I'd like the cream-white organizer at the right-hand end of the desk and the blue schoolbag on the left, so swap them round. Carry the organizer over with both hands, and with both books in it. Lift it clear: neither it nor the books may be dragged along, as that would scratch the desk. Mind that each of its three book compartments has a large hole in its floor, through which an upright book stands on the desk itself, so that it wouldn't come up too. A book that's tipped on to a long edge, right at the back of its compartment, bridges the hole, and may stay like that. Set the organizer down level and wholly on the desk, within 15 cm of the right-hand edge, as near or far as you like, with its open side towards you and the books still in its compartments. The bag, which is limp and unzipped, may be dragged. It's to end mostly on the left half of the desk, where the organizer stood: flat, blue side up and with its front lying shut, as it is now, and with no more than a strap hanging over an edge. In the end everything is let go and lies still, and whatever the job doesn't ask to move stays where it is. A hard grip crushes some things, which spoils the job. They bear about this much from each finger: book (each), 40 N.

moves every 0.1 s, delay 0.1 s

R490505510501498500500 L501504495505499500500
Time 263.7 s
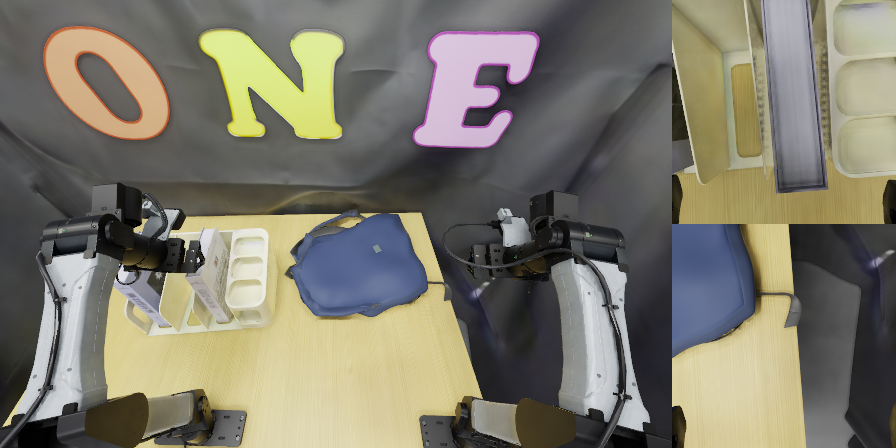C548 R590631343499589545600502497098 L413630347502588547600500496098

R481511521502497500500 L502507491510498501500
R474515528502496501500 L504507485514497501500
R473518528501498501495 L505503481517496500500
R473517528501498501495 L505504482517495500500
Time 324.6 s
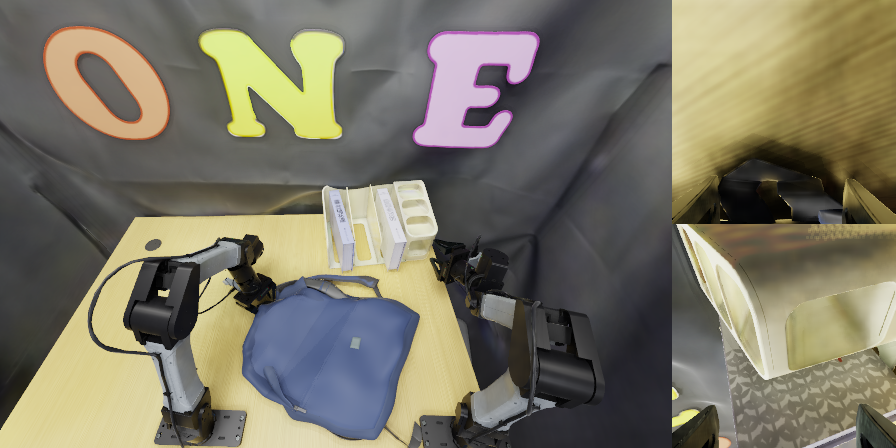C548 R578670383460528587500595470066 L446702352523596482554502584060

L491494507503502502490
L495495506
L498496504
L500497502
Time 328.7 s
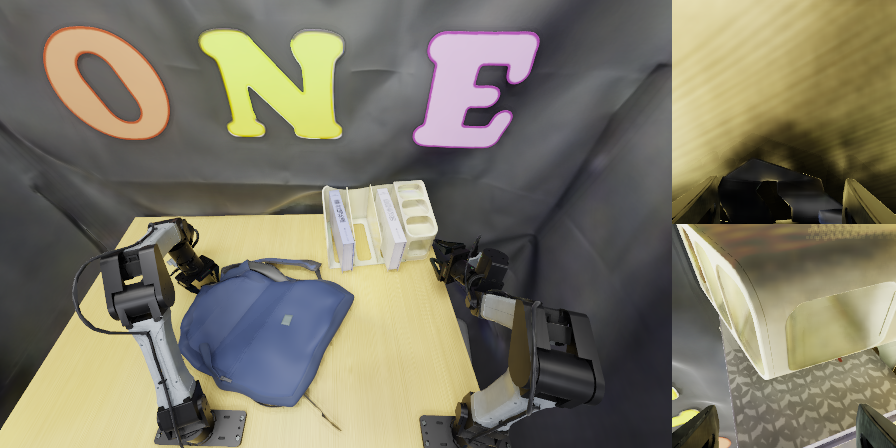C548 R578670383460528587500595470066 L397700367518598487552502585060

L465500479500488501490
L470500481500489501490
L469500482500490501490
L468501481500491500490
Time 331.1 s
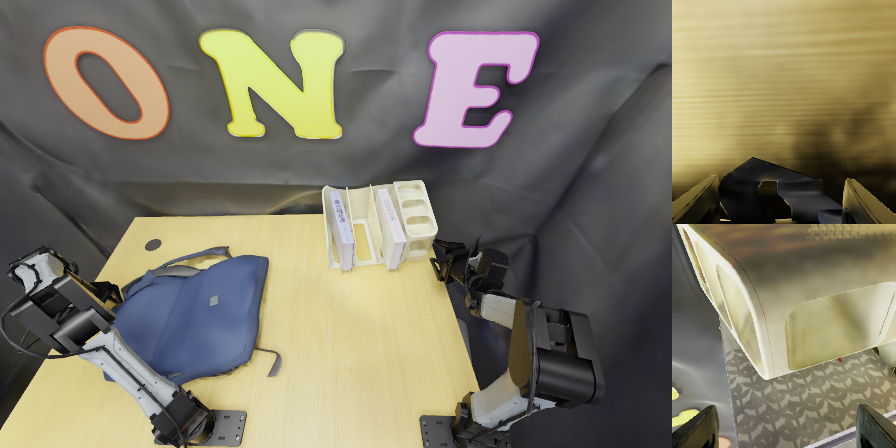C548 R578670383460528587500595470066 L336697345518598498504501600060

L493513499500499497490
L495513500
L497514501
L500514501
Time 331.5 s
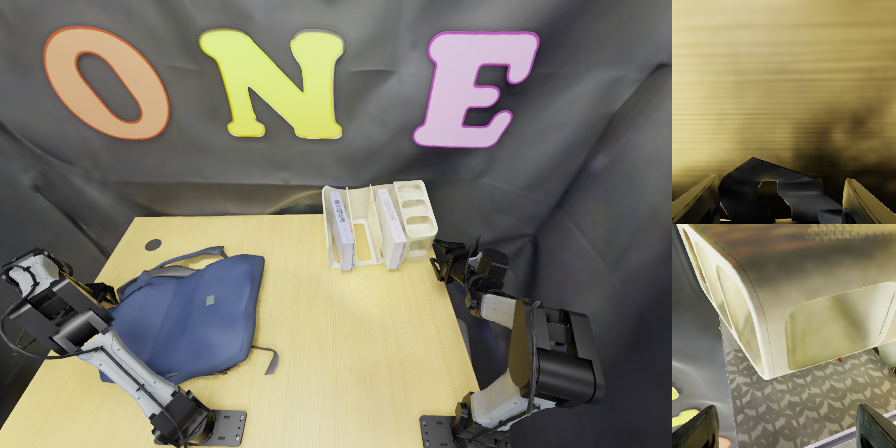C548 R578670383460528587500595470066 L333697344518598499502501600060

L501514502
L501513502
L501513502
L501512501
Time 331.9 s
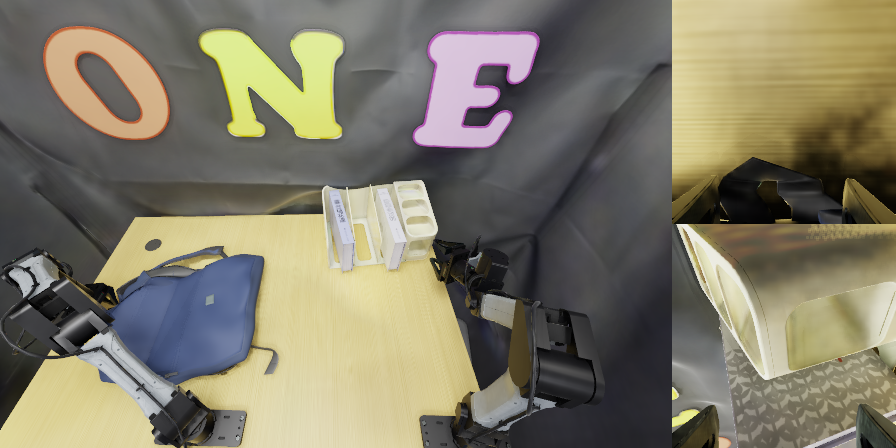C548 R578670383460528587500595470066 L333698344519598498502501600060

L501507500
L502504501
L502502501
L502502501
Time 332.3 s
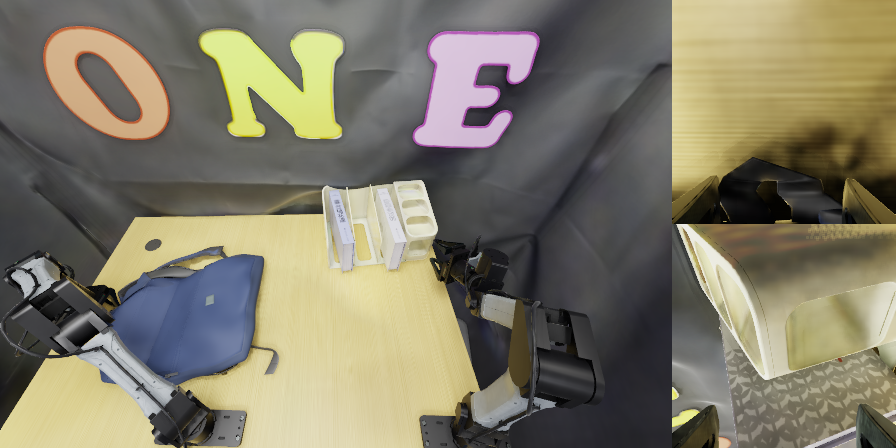C548 R578670383460528587500595470066 L333700344520598498502502600060

L502501501
L502502501
L502501501
L502501501
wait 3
L501500500500500500514
L501500500500500500512
L502500500499500500511
L502500499
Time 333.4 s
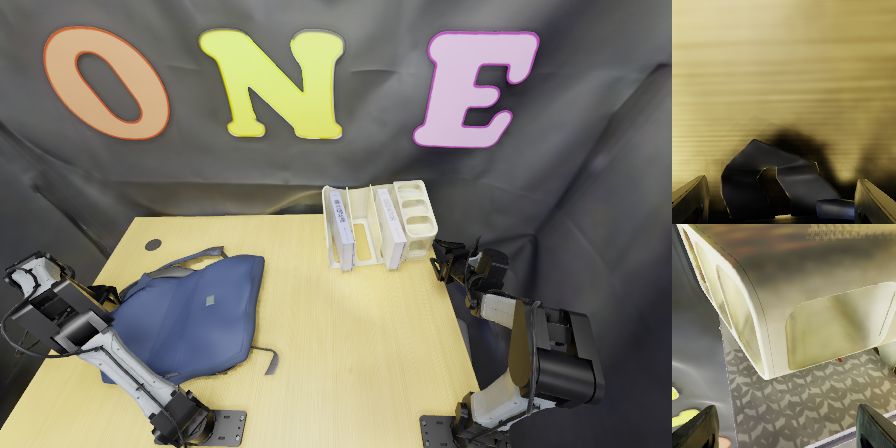C548 R578670383460528587500595470066 L333700344520598498504501600071

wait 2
L499489501501499502500
L497477502503499505500
L496466503505498507500
L494455504507499509500
L493443505509499512500
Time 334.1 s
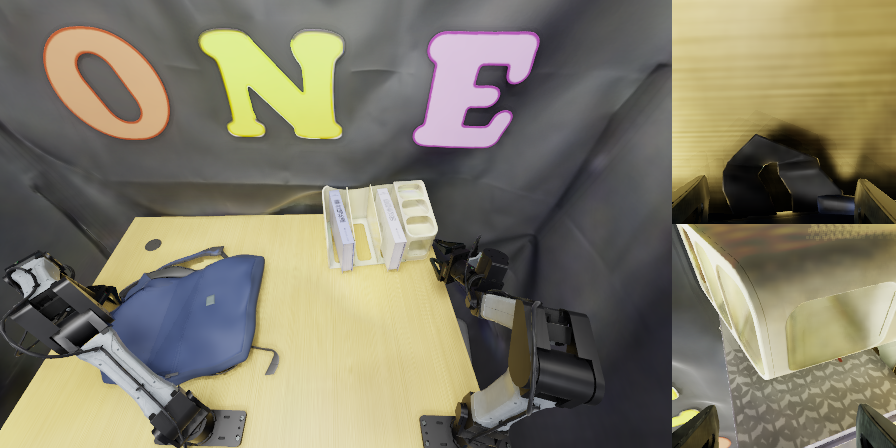C548 R578670383460528587500595470066 L333699344519598499504500600071

L494437506510499513500
L495434504511499513500
L496435503511499513500
L497451502508499510500
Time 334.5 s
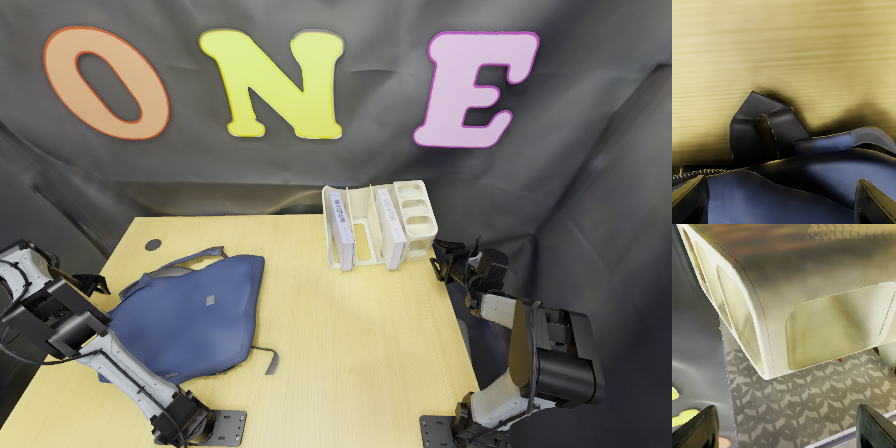C548 R578670383460528587500595470066 L332684346509599508504492600071

L498466500506499507500
L498478499504499504500
L499482499503499503500
L498482498502499503500
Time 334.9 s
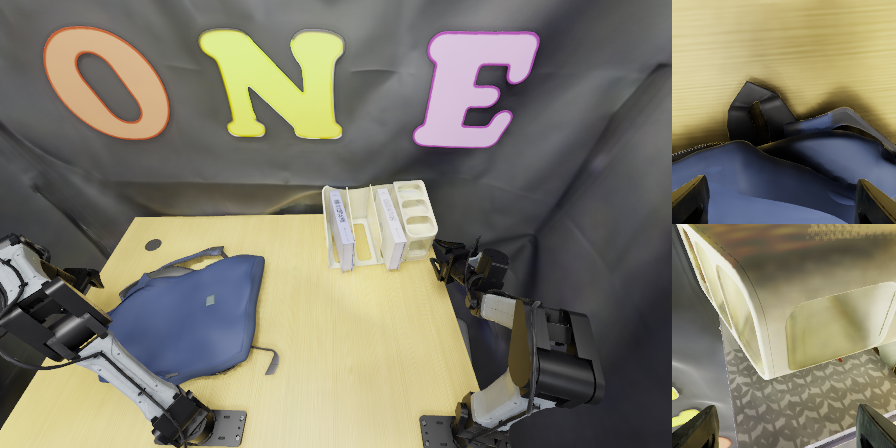C548 R578670383460528587500595470066 L332678346505599512504488599071

L497483498502499504500
L497483499503499504500
L496484500503499504500
L497489499502499503500
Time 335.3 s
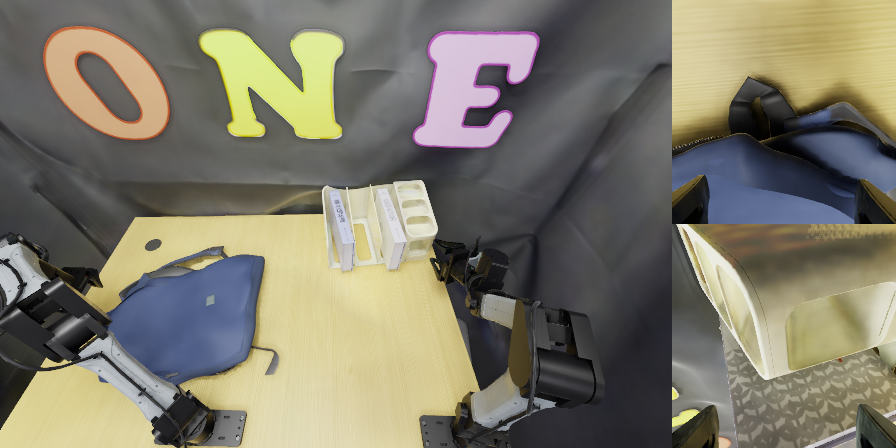C548 R578670383460528587500595470066 L332676346504599513504487599071

L498496500
hold
L500502501
L500502501
L500502500
L500502500
L500502500
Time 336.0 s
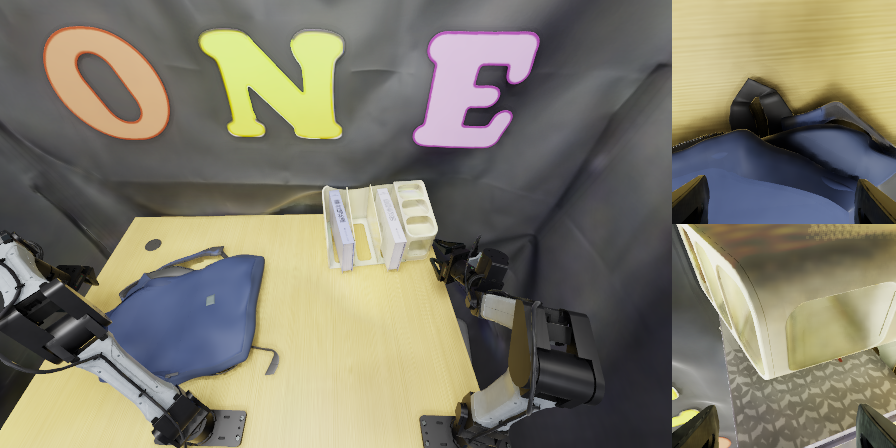C548 R578670383460528587500595470066 L331674346502599514504486599071

L501502500
L501502500
L501502500
L501502500
L501502500
L501502500
L501502500
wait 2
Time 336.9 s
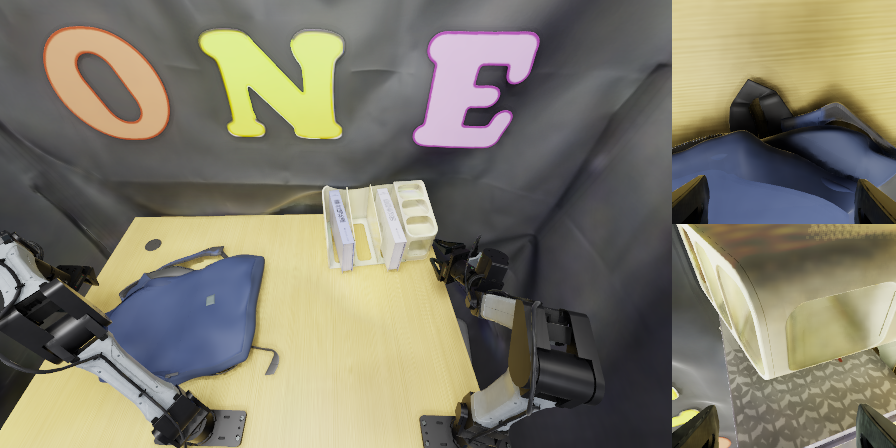C548 R578670383460528587500595470066 L331674346502599514504486599071

hold
hold
hold
hold
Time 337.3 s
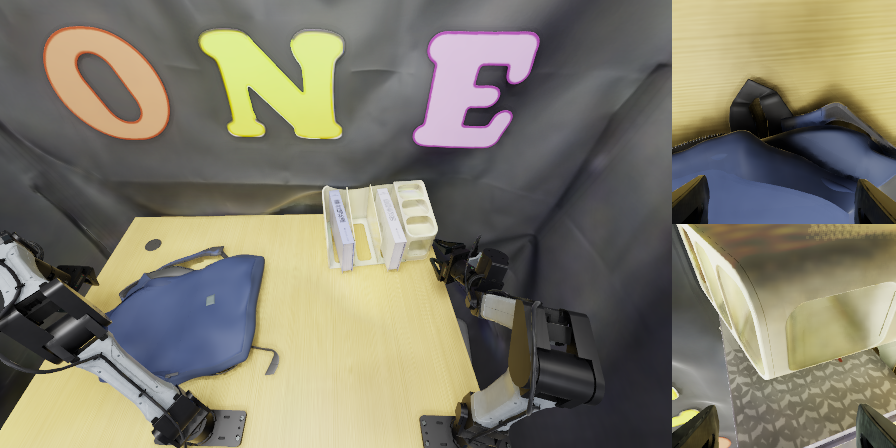C548 R578670383460528587500595470066 L331674346502599514504486599071

hold
hold
hold
hold
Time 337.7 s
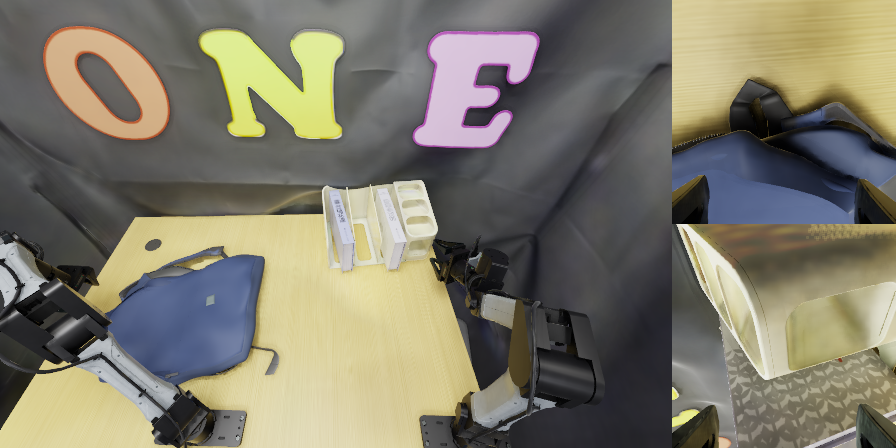C548 R578670383460528587500595470066 L331674346502599514504486599071

done
